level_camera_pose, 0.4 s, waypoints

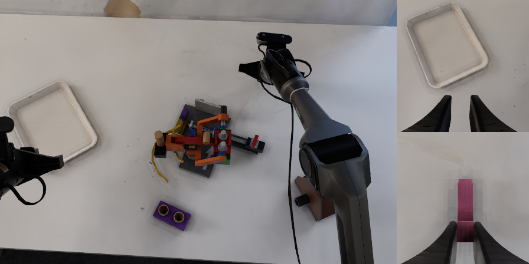R 179 835 570, 9 87 49, 98 0 -18, 14. L -331 626 250, -9 81 59, 99 3 11, 17. Camera 873, -2 90 43, 100 2 0
R545709392509587549598500482014 L417657313491581559599503511017

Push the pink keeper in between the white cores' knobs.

R545705392509587549598500482000 L417657313491581559599503510017
